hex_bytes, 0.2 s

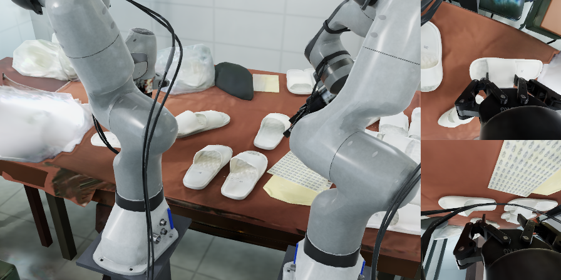R 244 691 1173, -60 77 22, -36 -1 -93, 88. L -238 700 1162, -15 99 3, -98 -15 13, 64. Camera 792, 0 53 85, 100 1 0

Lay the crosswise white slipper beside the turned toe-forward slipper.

82C7BD7E681D79F81000072670F7197F6825705B9A
